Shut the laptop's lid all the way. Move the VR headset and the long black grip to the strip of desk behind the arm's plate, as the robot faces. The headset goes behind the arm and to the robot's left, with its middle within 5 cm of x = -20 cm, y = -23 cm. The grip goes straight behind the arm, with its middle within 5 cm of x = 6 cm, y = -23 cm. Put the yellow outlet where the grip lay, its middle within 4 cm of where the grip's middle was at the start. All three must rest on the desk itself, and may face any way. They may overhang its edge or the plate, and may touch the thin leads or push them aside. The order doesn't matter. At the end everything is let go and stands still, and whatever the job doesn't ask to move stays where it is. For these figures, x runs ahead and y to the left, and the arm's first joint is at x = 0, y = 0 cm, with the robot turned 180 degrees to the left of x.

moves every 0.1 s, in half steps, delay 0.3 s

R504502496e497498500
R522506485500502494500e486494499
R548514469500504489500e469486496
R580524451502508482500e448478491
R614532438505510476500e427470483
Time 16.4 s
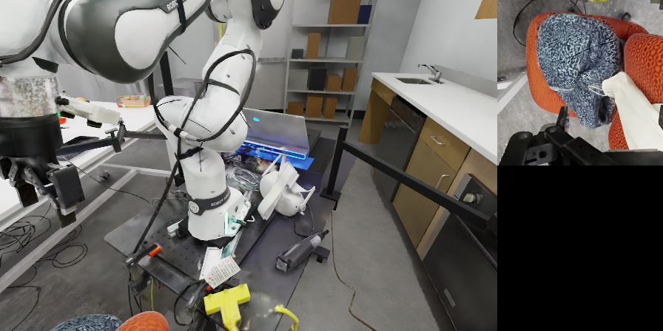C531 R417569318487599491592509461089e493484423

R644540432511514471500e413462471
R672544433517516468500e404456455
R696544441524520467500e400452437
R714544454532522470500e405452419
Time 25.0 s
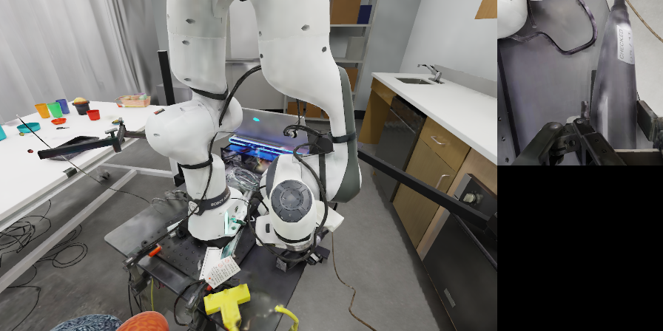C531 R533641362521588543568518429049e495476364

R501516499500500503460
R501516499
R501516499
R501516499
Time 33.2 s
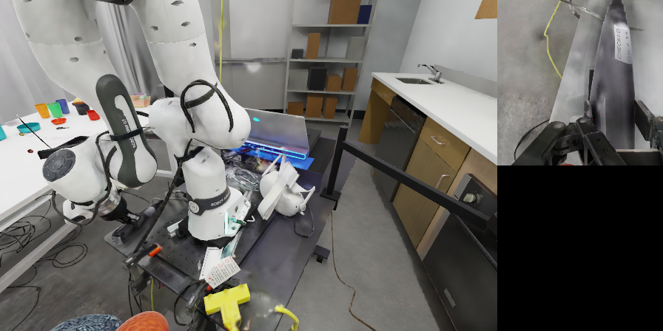C531 R403641388503590544596509475053e441476363

R501500499500500500506
hold
hold
hold
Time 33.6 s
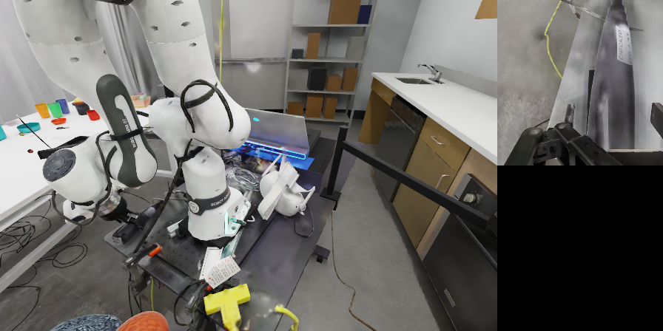C531 R403641388503590544596509475076e442476364

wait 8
R501472486
R500446473
R499412449
R497386423493500498500
R500380391483498497500
R498380360476494498500
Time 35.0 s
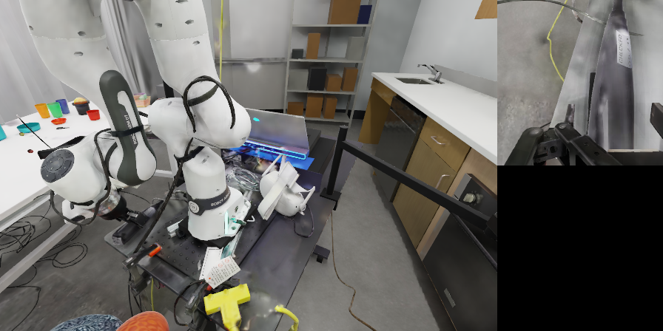C531 R403638388502588547597510476076e444475370

R504390343472490496505
R514402348476486492505
R521412352481480488506
R522418356485478487500
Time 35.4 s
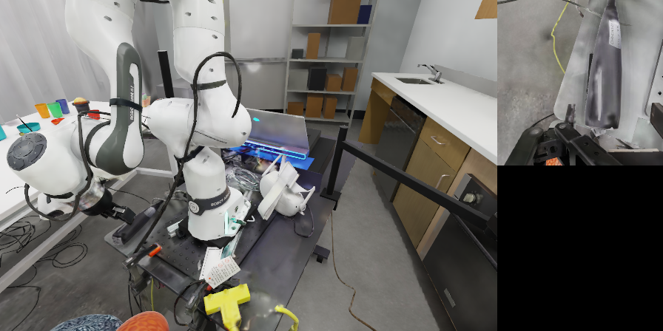C531 R402624375500590545597511477077e454473400

R531420360488476487500
R538420361491476487500
R557422371493476487500
R572422378493474487500
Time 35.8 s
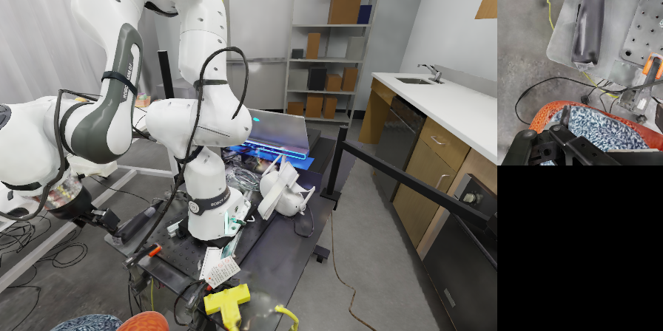C531 R404612353499594533598507483083e455476412

R593426392496474487505
R608430402498474489505
R626436418499476490500
R637440430500480492500
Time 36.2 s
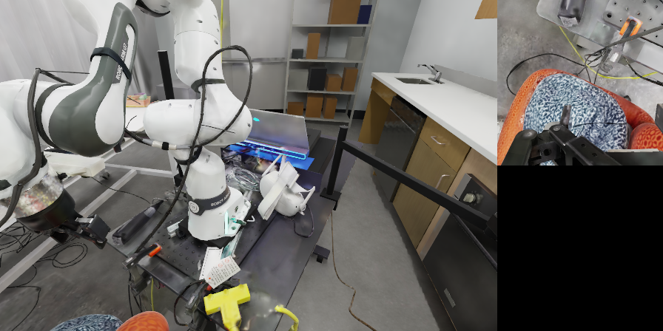C531 R411602333498596528600505493084e452476411

R645444442502482493500
R650448450505484493500
R653456456505484493500
R656462459506482495500
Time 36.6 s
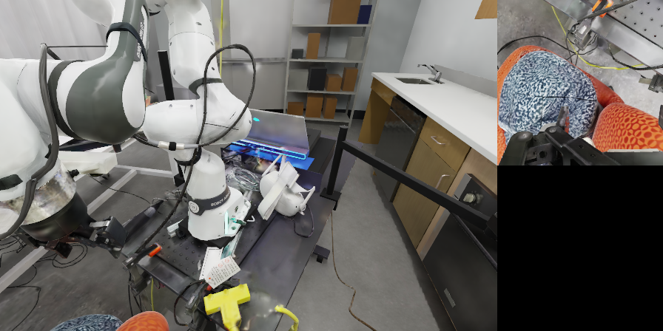C531 R431593319496597525600502506088e450476410

R657478463507482496500
R660492466507482496500
R655520476509482497500
R649546479507484499500
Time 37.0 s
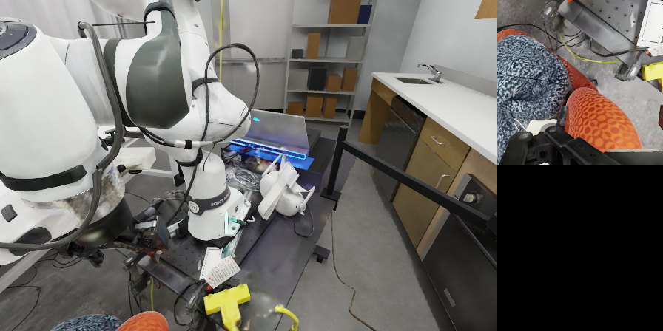C531 R450589312496597523599501514088e449476408

R635578487507486499500
R620602497507486499500
R594624511507490499500
R574636518507492499500
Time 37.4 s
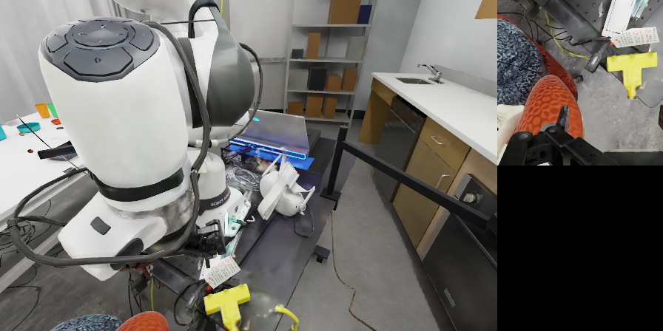C531 R474592309494597523597501524088e450473398

R549638526507496499500
R533638530506496500500
R517634530
R507632531
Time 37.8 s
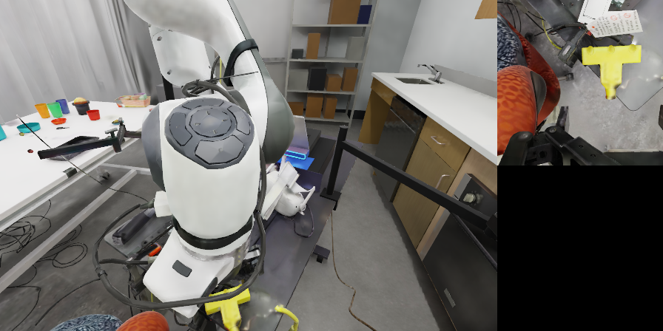C531 R486609310493597523596500529088e458470384

R503596524
R502562514506498500500
R504532504
R507514499
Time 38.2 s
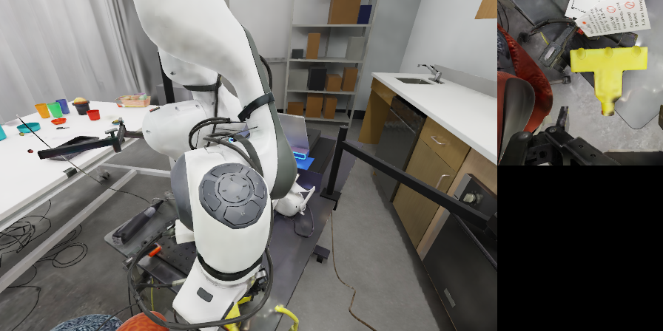C531 R487624314492597524596501529088e466470372

R510506496503496494500
R510504496503496494500
R507504496
R504504496
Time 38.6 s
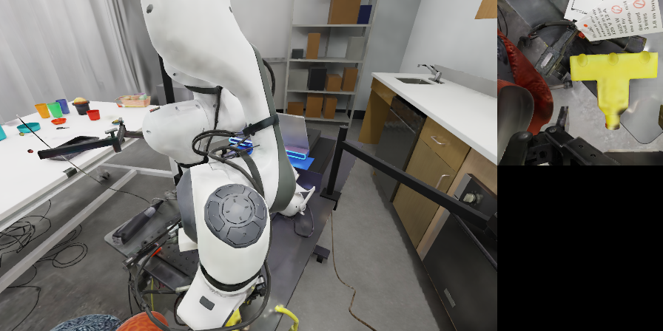C531 R486630316491596525596501528088e470471366

R501504499
hold
hold
hold
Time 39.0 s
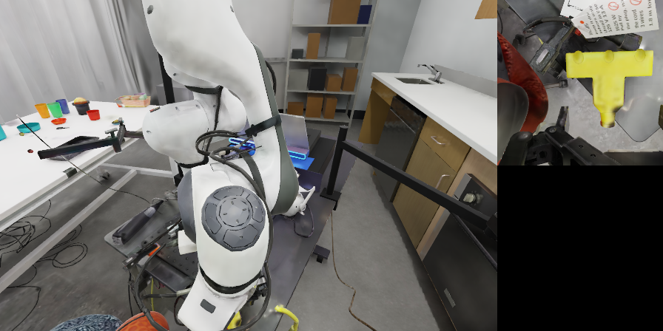C531 R488630315493596526595499530088e471471365

hold
hold
hold
R500516508500504500488
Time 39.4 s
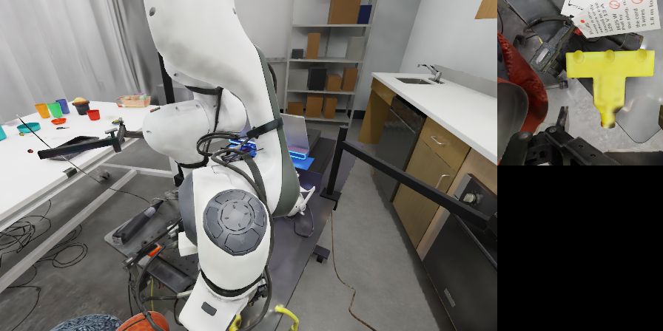C531 R487630315492596526595500530088e472471364

R499534514500506500488
R498550518500504500488
R496556523
R495554524
R496540520
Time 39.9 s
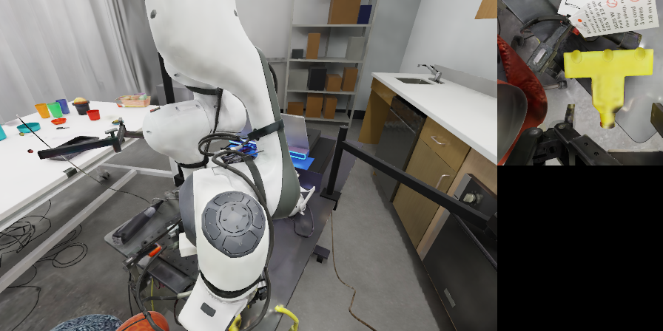C531 R488633315494596526596499528076e473472362

R497534517
R498528513
R498524513
R498524513
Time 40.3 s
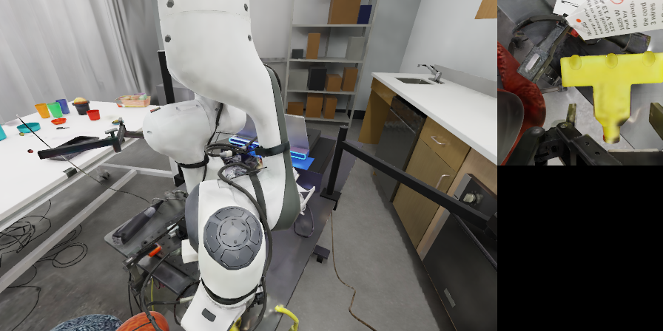C531 R487639317493596527596499528074e478474357

R498522513
R498524513
R497518511
R497514508497500500460
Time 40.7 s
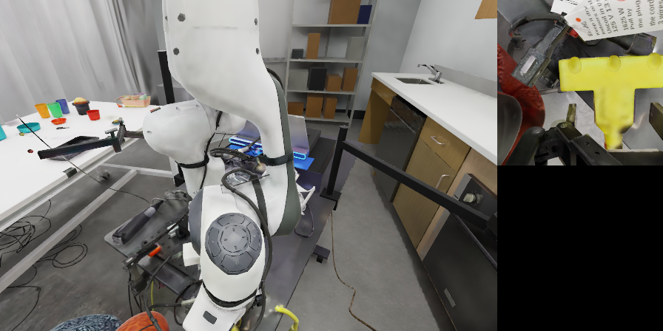C531 R487642318493596526596499528074e481476354

R495508507499502499460
R497504506499502499460
R498502507499500499460
R497500506499500499460
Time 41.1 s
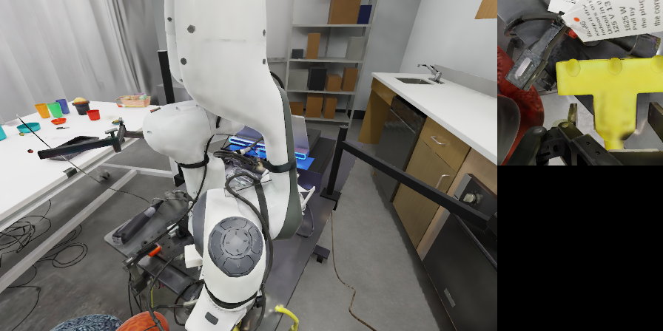C531 R487644319492596526596500528068e483477352

R498500507500500500460
R498500507500500500460
R498500507500500500460
R498500507500500500460
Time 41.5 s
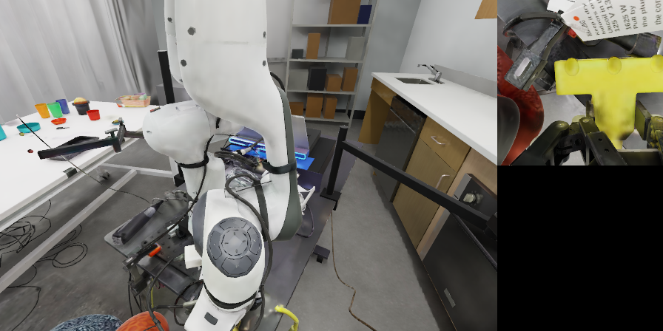C531 R487644319493596526596500528042e483477351

R498500507
R498500507
R498500507
R498500507
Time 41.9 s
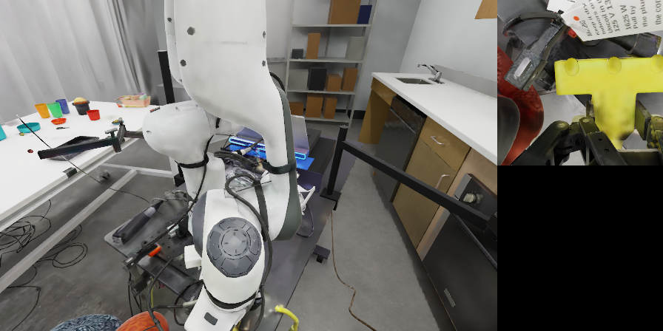C531 R487644319493596526596499528042e482477352

R498500507
R498500507
R498500507
R498500507
R498500507
R498500507
R498500507
R498500507
R507478502
R516456496
R541428497500494500490
R565404502500490500490
R600408525500478500490
R623420547500466500490
R623444574501456501490
R614462591501452504490
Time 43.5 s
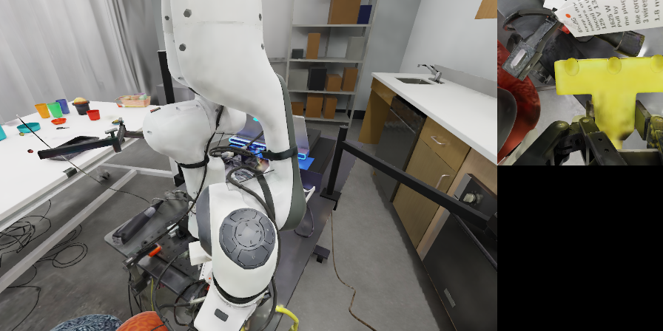C531 R494637318492596525594499534042e480474358

R591476604501450504490
R575482608500450506490
R562484611500450506490
R558486610498450504490
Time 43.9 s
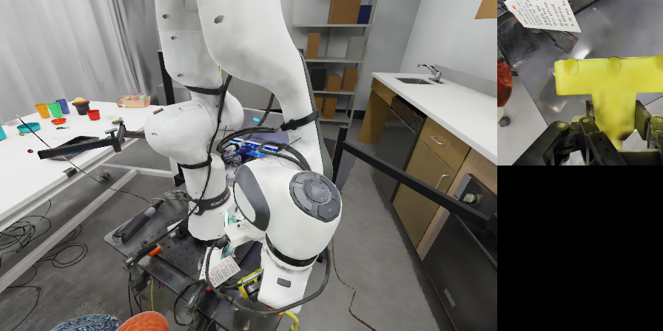C531 R511632327488597523584498554042e479472366

R558486610498448504490
R558486607499448501490
R560488608499448501490
R560492606499448501490
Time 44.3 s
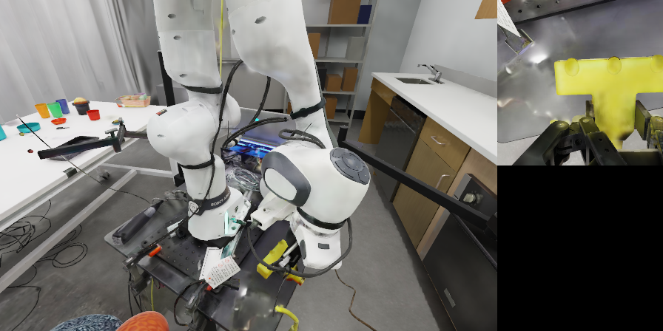C531 R524632345480596518563498577042e483471372

R551516587499458501490
R544542565499468501490
R530562535499482501490
R518574513500492503490
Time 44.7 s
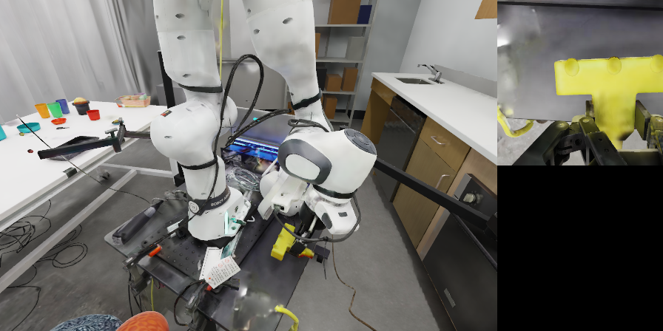C531 R531632359477596512543499590042e486472375

R511566500
R510554496
R512534492
R513516491
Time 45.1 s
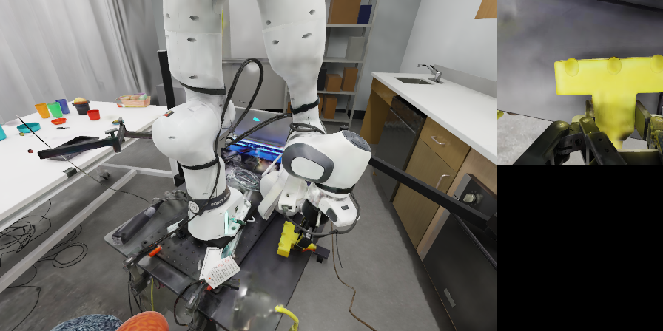C531 R535639366477597510532498595042e494474374

R512506489
R510502490
R507502490
R507502490
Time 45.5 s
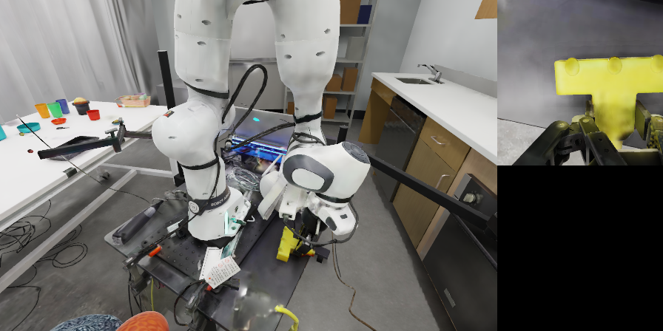C531 R535644366476596511531497595042e501477371

R506502492
R503502494
hold
hold
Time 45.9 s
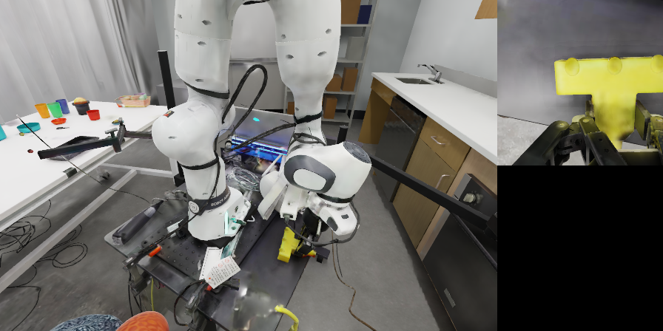C531 R536644366476597510532498595042e501477371

hold
hold
R497502503
R497502503500500503532
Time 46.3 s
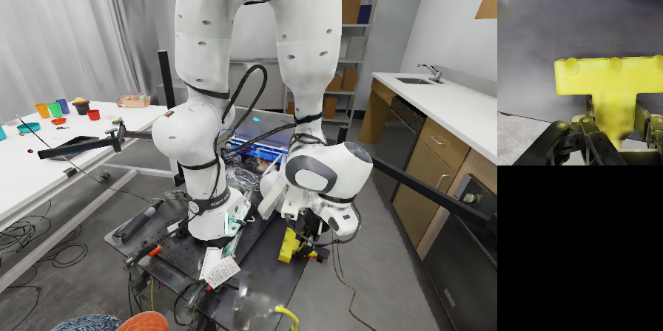C531 R536644365476597509533499594042e501477371

R499502501500500503532
R497502503501500501532
R497502503501500501525
R496498504501500501517
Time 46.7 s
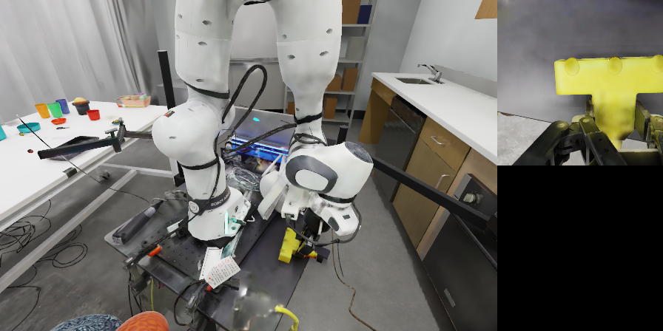C531 R536644365476597509533500594046e502477371

R497496503500500500508
R499494501
R499494501
R499494501
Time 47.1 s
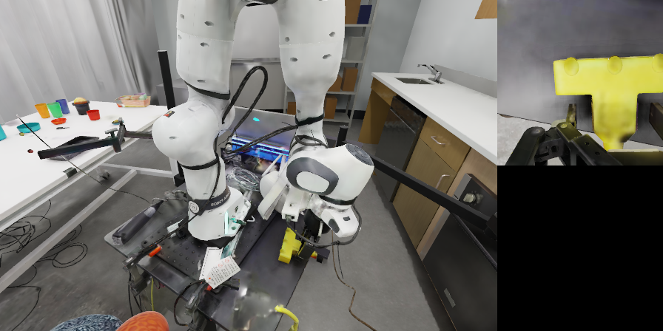C531 R536645365475596509533500594074e503478370

R499494501
R499494501
R499494501
R499494501
R506466500
R511440498
R521404494500500500509
R530378491500498497509
R534362487502498496513
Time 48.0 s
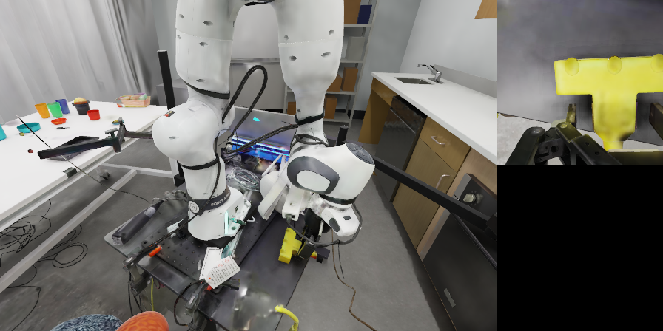C531 R536644365474596509533500594075e500477371

R535356484502496496505
R522396488502496496505
R513440493
R503478497
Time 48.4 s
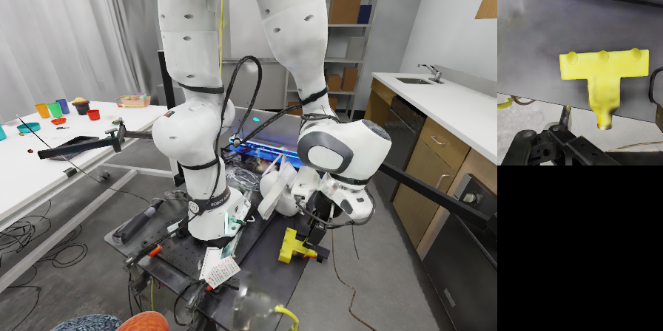C531 R540628364473596509534501594086e487472377

hold
R499510499
R499510499
R499510499
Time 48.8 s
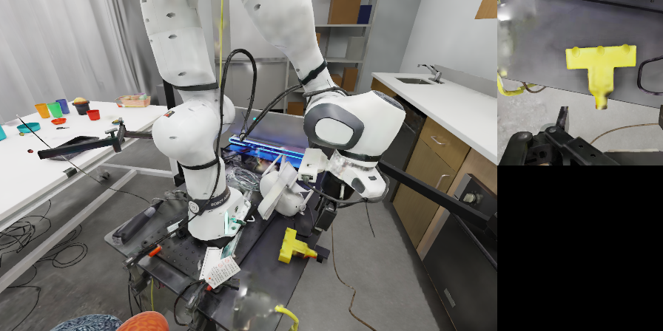C531 R543616363475597508534501594089e476470382

R500510497
R501508499
R504506499
R507502499
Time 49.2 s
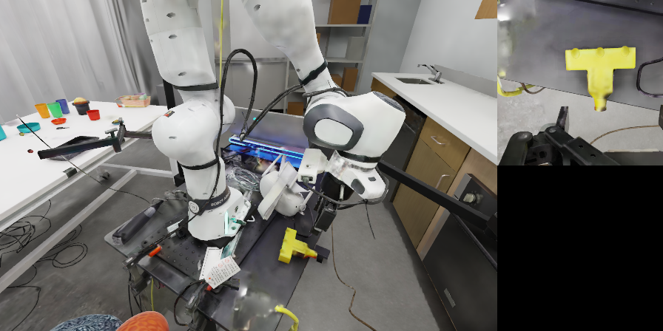C531 R542617363475596509533500595089e476470382

R509500497
R509500497
R507500499
R504500499
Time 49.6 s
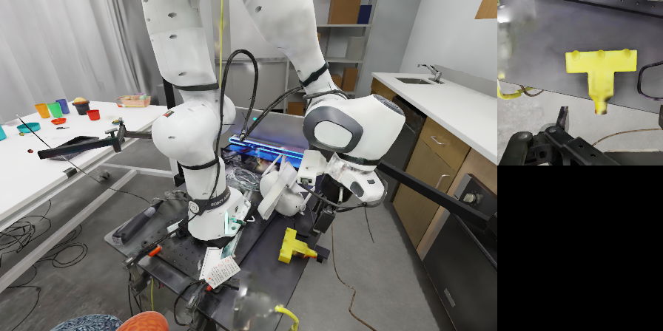C531 R542618363474596509532499595089e477470382

hold
hold
hold
R504498504500498500500e500500500
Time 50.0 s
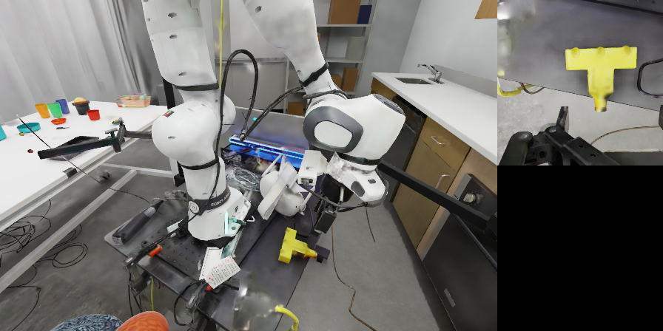C531 R542618363475596509532499595089e477470382

R508488517500492500500e493500504
R515476540500480500500e483498511
R522460567499466501500e468498516
R519440594499454501500e451496521
R513420617499444501500e431496520
R504404630499436501500e413496515
R489392638497430500500e401498502
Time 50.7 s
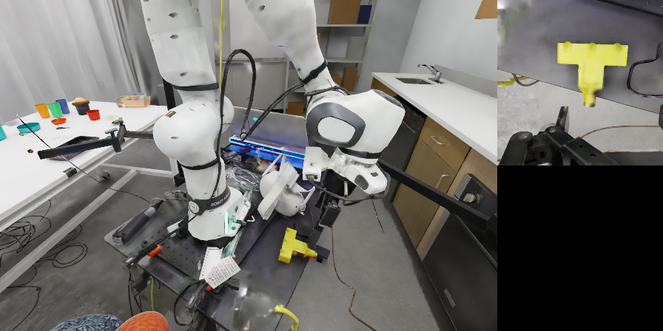C531 R546616368475597507523499597089e476470383

R474386642497424500500e396502488
R457384641497422500500e396506471
R441384637496422501500e403508454
R427386625496424501500e413512442
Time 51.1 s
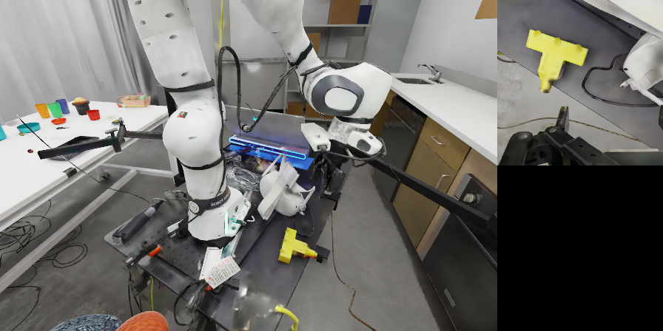C531 R549606390474597499492499600089e469469385

R419392610497426500500e426514429
R417400590497432500500e438516424
R418410571497438500500e452516422
R426422550497448500500e465516427
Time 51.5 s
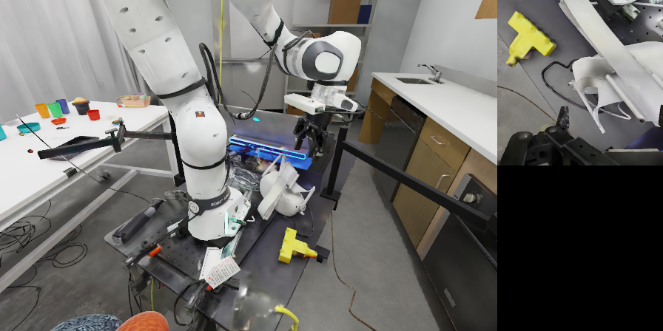C531 R542591414476597489455499589089e458470381

R439436529497458500500e477514437
R457454510497470500500e485512451
R478470494496482501500e491508467
R489480483496490501500
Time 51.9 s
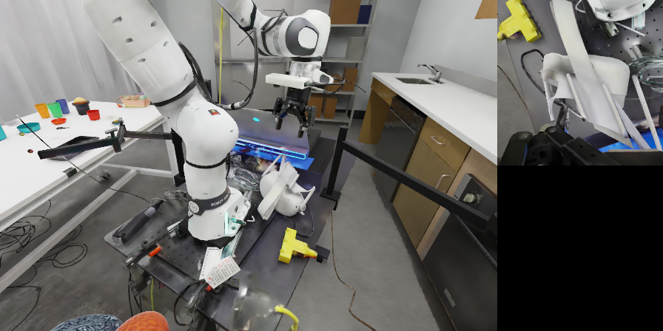C531 R530579429481597483430499571089e451472373

R497486479496496501500
R498488480
R496488481
R496488481494498500500
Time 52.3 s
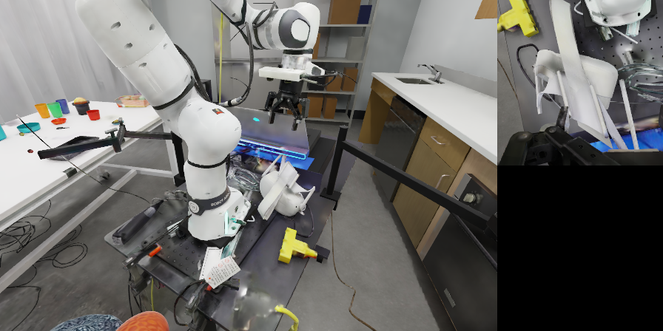C531 R526576431483597482424498565089e450473369

R498488486
R497490491
R499494496
hold
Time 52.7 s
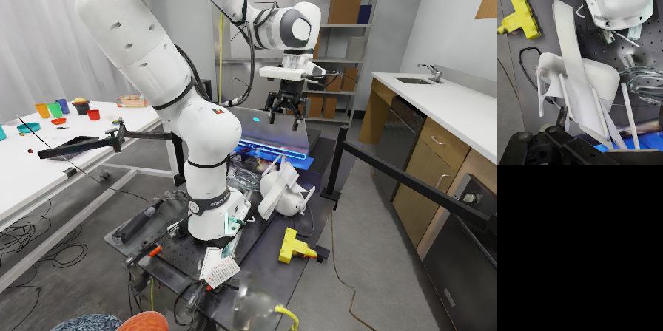C531 R526575429482596481423499564089e450473368

hold
hold
hold
hold
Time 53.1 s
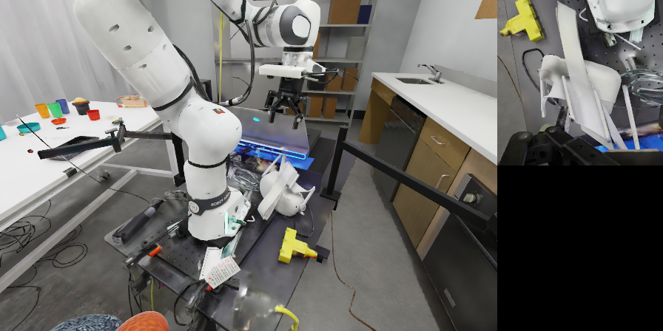C531 R526574429483597480423499564089e449473367

hold
hold
hold
hold
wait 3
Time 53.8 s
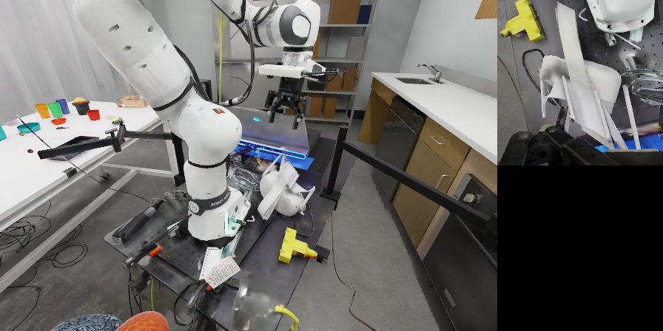C531 R526574429483597480423499564089e449473367

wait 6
R501498513500498500489
R502498526500496500489
R506496541500496500476
R509492557500496500485e511490556
